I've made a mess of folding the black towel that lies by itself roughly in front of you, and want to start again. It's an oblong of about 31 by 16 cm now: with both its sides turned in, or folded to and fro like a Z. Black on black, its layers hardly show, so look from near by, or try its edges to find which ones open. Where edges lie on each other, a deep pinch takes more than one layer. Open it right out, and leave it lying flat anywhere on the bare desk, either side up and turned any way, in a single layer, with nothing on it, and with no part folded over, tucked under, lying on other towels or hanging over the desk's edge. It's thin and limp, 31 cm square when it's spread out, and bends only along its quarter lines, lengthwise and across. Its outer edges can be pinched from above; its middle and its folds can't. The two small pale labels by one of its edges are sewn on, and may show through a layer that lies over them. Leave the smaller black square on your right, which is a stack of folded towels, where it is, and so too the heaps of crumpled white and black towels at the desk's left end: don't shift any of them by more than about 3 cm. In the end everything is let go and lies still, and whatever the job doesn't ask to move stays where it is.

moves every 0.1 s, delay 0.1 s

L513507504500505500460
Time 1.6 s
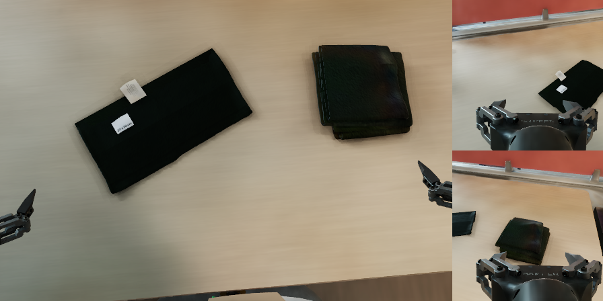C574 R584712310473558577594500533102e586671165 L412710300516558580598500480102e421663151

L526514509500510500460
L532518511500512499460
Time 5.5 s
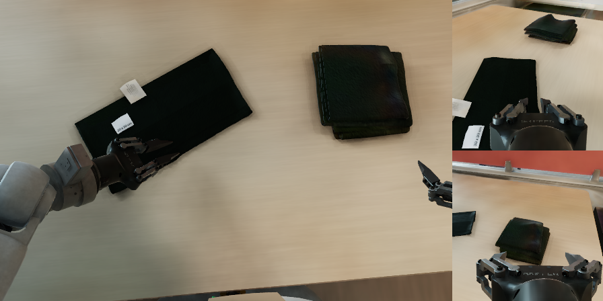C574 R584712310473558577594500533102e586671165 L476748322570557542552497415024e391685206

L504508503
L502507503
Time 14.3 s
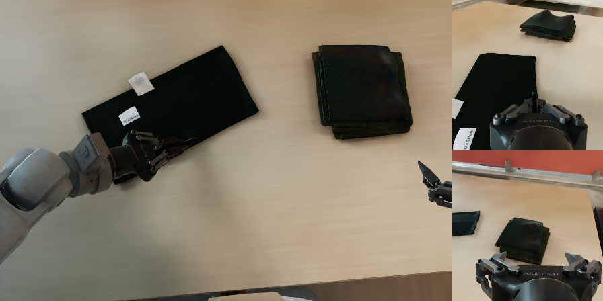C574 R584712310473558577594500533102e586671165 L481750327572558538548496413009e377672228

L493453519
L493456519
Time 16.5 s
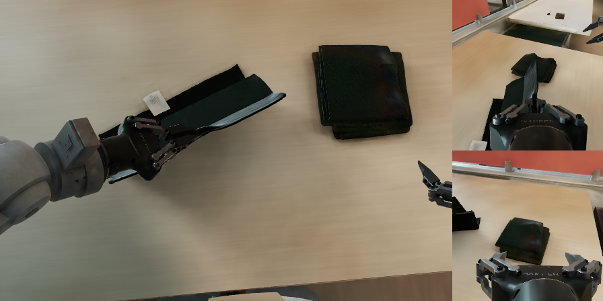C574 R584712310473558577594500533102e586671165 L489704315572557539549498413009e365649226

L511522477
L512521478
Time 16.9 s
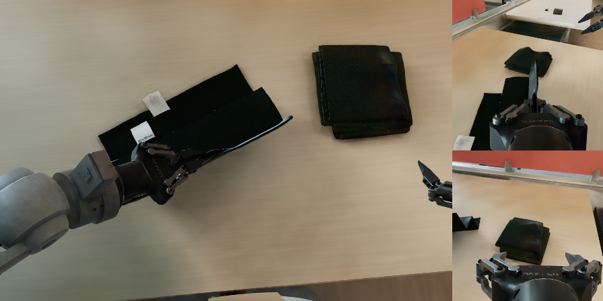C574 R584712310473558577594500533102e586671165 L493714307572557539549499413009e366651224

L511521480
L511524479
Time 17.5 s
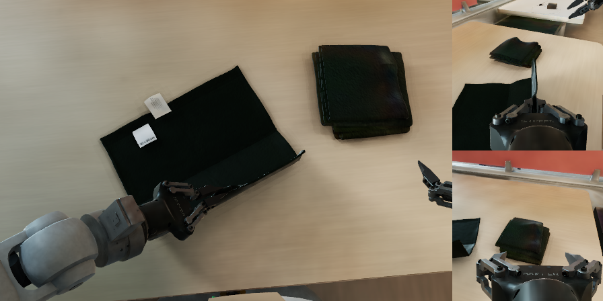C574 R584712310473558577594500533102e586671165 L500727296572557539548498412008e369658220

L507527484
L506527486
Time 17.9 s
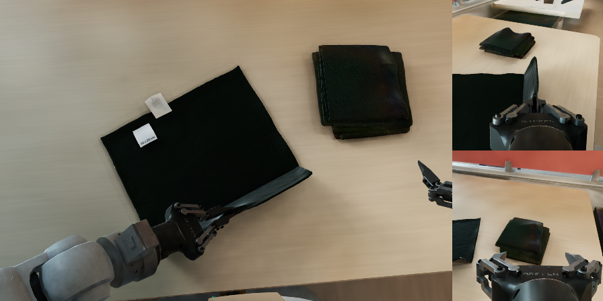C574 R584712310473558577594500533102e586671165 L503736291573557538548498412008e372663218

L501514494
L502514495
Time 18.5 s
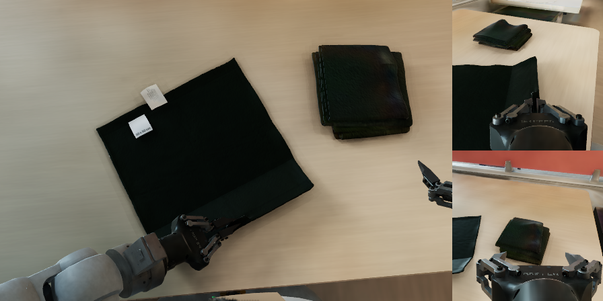C574 R584712310473558577594500533102e586671165 L504745287573557538548498412008e374667217

L501508496
L501507497
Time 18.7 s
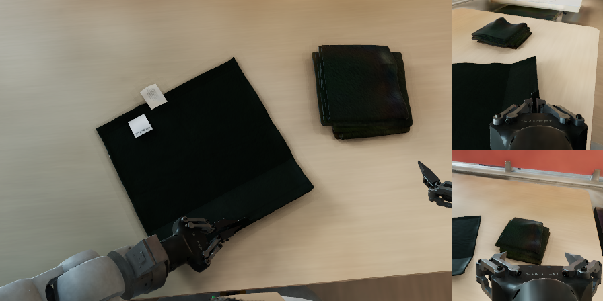C574 R584712310473558577594500533102e586671165 L505747287572557538548498412008e375668217

L501507497
L500506497
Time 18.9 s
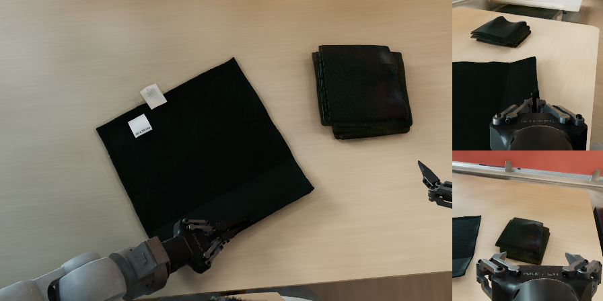C574 R584712310473558577594500533102e586671165 L505748286572557538548498412008e375668217

L500504497
L500502498
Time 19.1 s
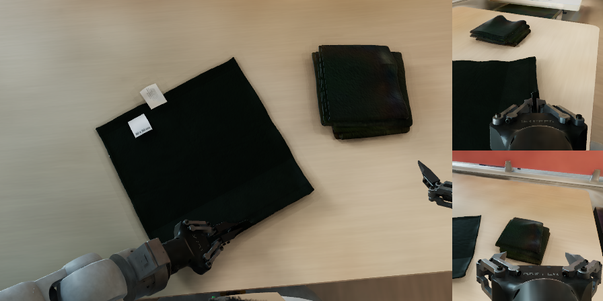C574 R584712310473558577594500533102e586671165 L505749286572557538548498412008e375669217

hold
hold
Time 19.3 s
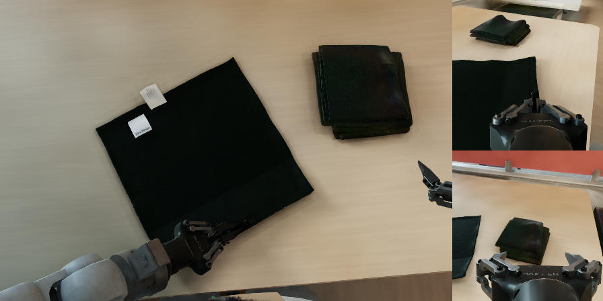C574 R584712310473558577594500533102e586671165 L505749286572557538548498412008e375669216

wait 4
L500500500500500500515
L500500500500500500515
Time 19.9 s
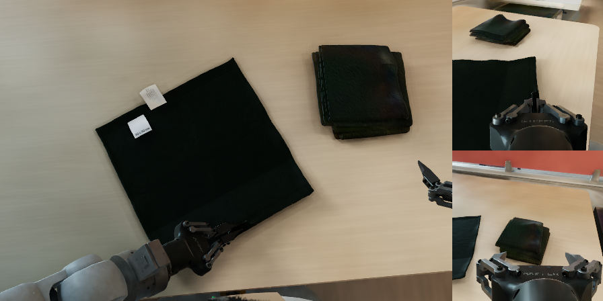C574 R584712310473558577594500533102e586671165 L505749286572557538548498412009e375669216

L500500500500500500513
L500500500500500500505
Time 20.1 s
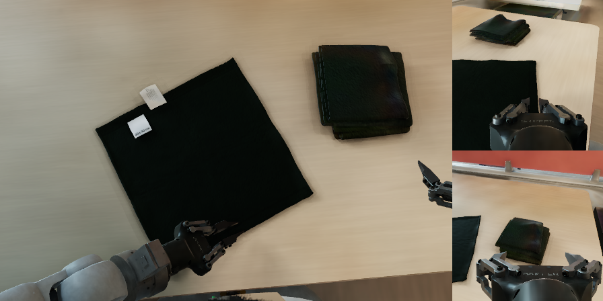C574 R584712310473558577594500533102e586671165 L505749286572557538548498412019e375669216

hold
hold
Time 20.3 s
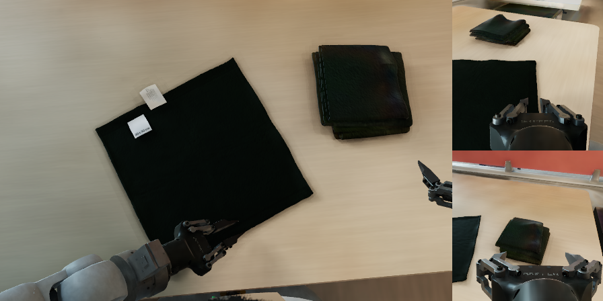C574 R584712310473558577594500533102e586671165 L505749286572557538548498412022e375669216

hold
hold
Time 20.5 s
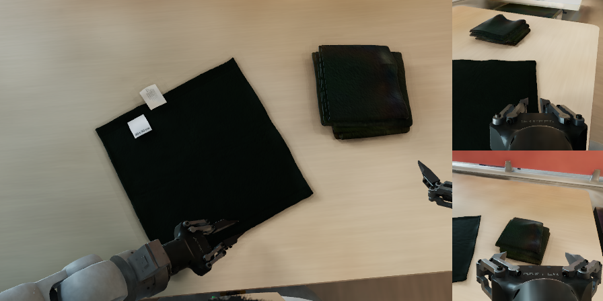C574 R584712310473558577594500533102e586671165 L505749286572557538548498412022e375669216

L491480496
L483460491
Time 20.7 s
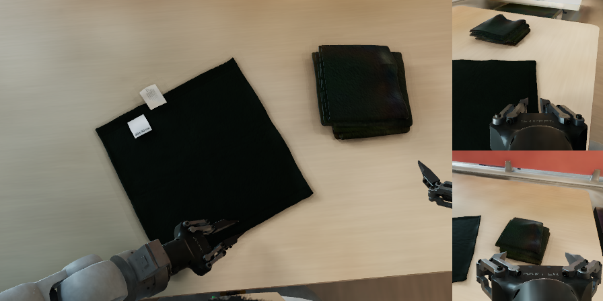C574 R584712310473558577594500533102e586671165 L505748285572558538548497413022e374667216

L473453491
L468456492
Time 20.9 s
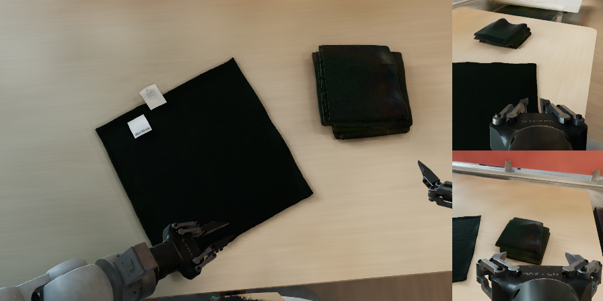C574 R584712310473558577594500533102e586671165 L500740283572558538549497413022e370658216

L465468494
L469476495
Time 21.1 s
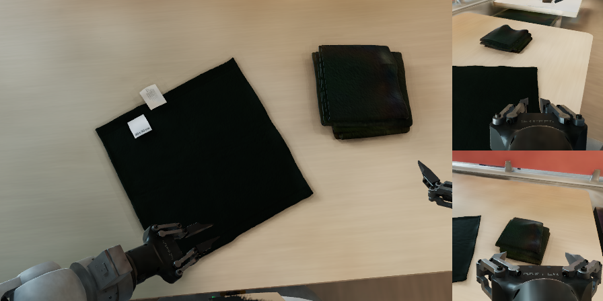C574 R584712310473558577594500533102e586671165 L493733282572557538549497413022e365645217

L471481495
L468484497
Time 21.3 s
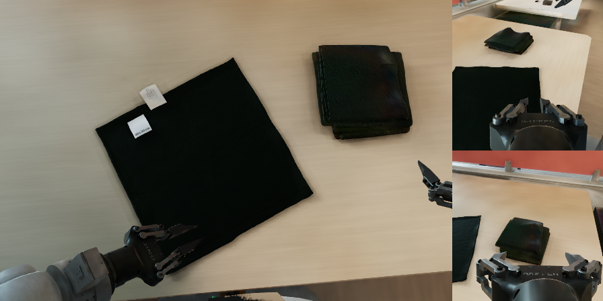C574 R584712310473558577594500533102e586671165 L486728281573557538548497413022e362633218

L467486497
L467488497
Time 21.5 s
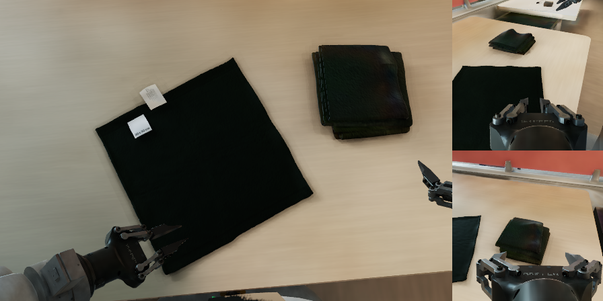C574 R584712310473558577594500533102e586671165 L480725280573557539549498413022e361622220

L466491499
L464493502
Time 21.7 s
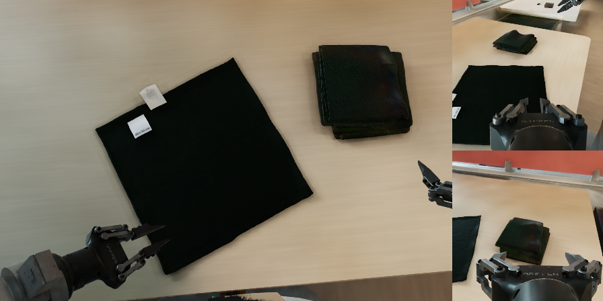C574 R584712310473558577594500533102e586671165 L474722280573557539548497413022e362612223

L463495504e509458516
L464495510e509465514
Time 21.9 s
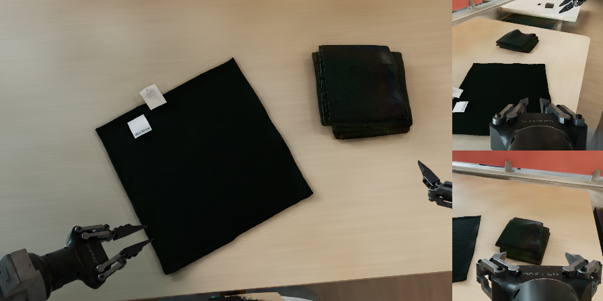C574 R584712310473558577594500533102e586671165 L467721280573557538548497413022e363603225

L465496514
L465495517
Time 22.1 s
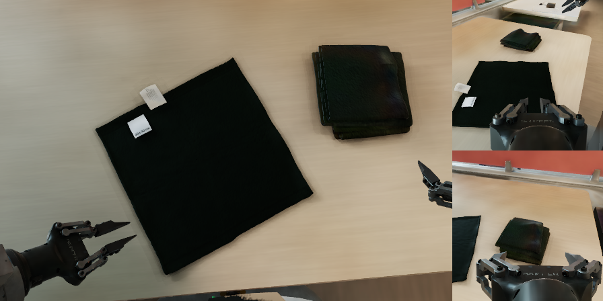C574 R584712310473558577594500533102e586671165 L460720281573557538548496413022e365597228

L466495521
L467496523
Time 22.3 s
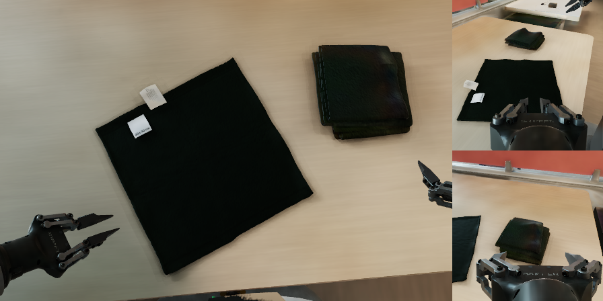C574 R584712310473558577594500533102e586671165 L454719284573557538548496413022e366593228

L468496525
L469497526
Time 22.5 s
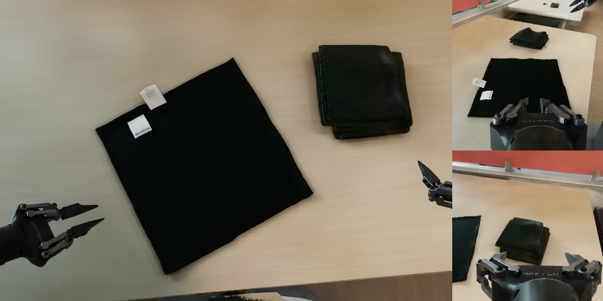C574 R584712310473558577594500533102e586671165 L448718288573557538548496412022e366591228

L470497528
L473497526e497508491
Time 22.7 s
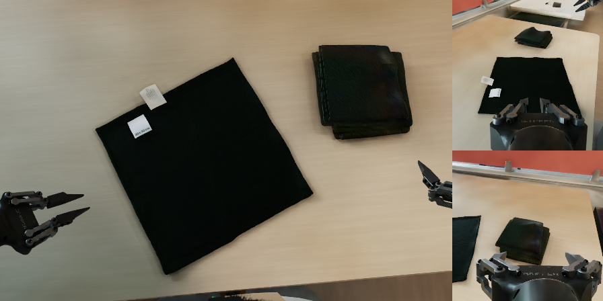C574 R584712310473558577594500533102e586671165 L442717293573557538548496412022e367591228

L482498518e496508490
L486499515
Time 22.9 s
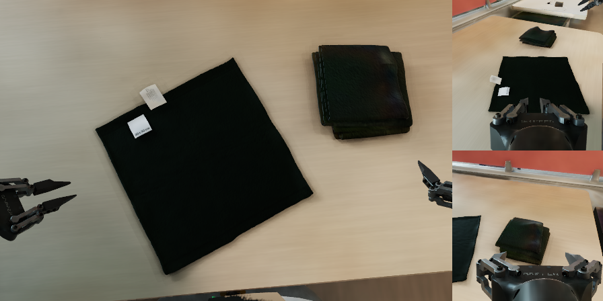C574 R584712310473558577594500533102e586671165 L437717297573557538548497412022e366593227

L487499514
L487498516
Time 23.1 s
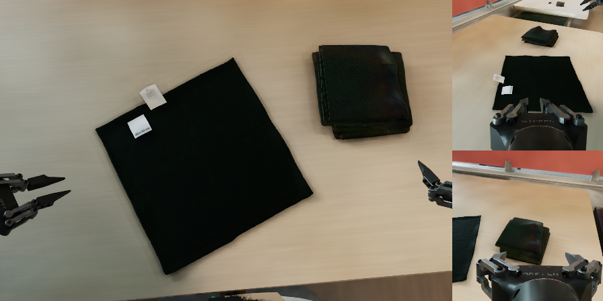C574 R584712310473558577594500533102e586671165 L435717299573557538548497412022e366594226

L489498513
L492499510
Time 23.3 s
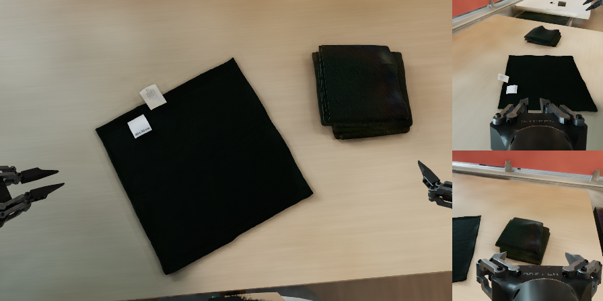C574 R584712310473558577594500533102e586671165 L433717302573558538548497412022e365595225

L493499509
L494498508
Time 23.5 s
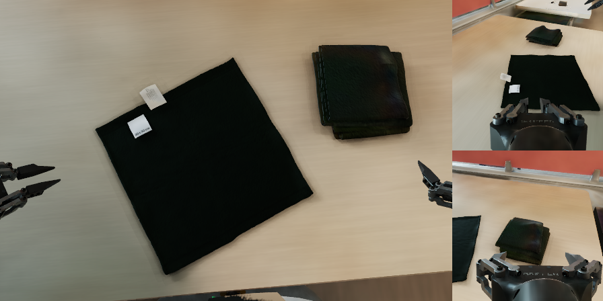C574 R584712310473558577594500533102e586671165 L431717303572558538548497412022e365596225

L495498507e498507494
L496499507e498508494
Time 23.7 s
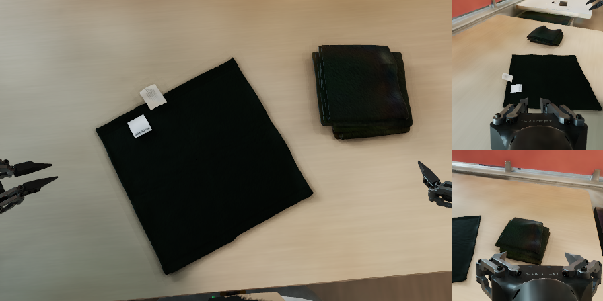C574 R584712310473558577594500533102e586671165 L430717304572558538548497412022e365597225

L495499506
L496499505
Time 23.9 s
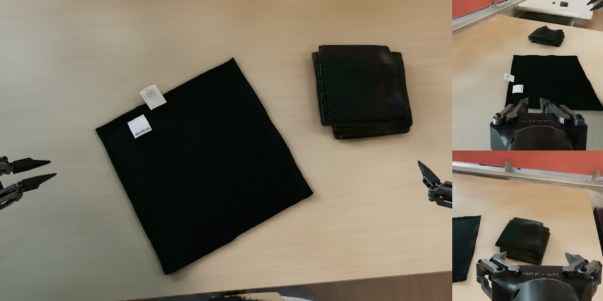C574 R584712310473558577594500533102e586671165 L430717305572557538548497412022e364598224

L498498505
L500498503
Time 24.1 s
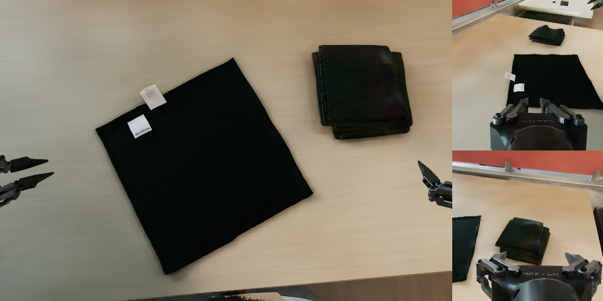C574 R584712310473558577594500533102e586671165 L428717306572558538548497412022e364599224

L500498502
L500498502
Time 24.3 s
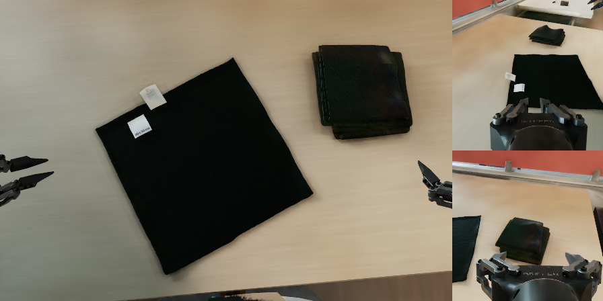C574 R584712310473558577594500533102e586671165 L428717306572558538548497412022e364599224

L500498502
hold
hold
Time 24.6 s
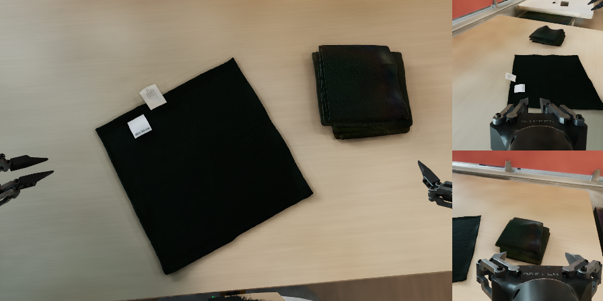C574 R584712310473558577594500533102e586671165 L428717306572557538548497412022e364599224

hold
hold
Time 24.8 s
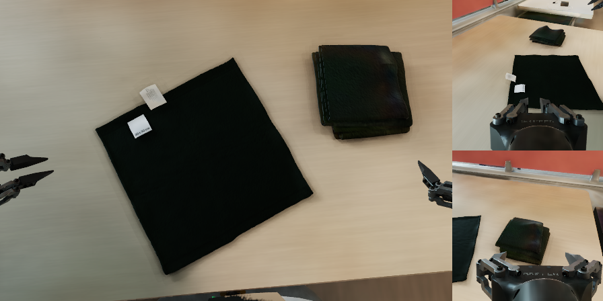C574 R584712310473558577594500533102e586671165 L428717306572557538548497412022e364599224

hold
hold
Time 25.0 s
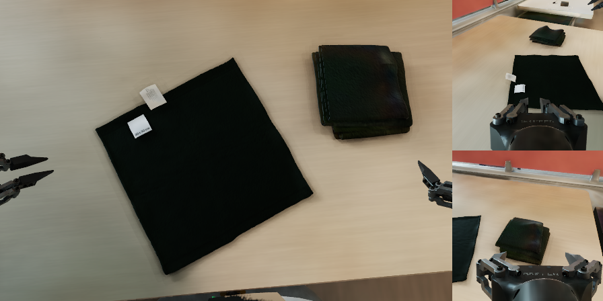C574 R584712310473558577594500533102e586671165 L428716306572557538548497412022e364599224

hold
hold
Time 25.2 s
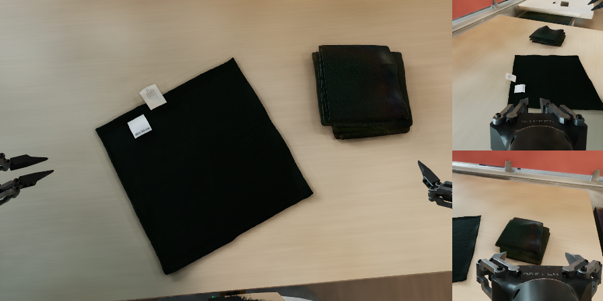C574 R584712310473558577594500533102e586671165 L428716306572557538548497412022e364599224

hold
hold
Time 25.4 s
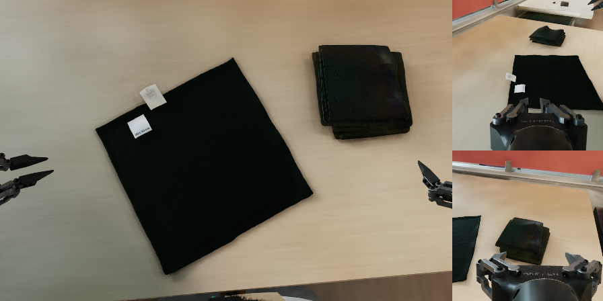C574 R584712310473558577594500533102e586671165 L428716306572557538548497412022e364599224

hold
hold
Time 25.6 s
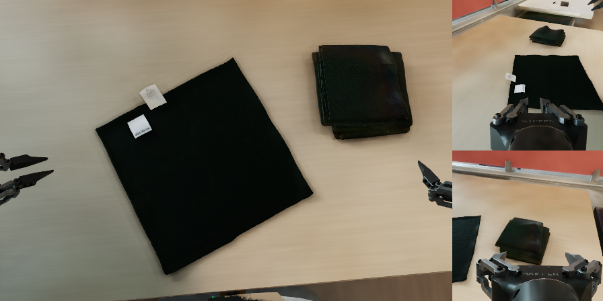C574 R584712310473558577594500533102e586671165 L428716306572557538548497412022e364599224

done
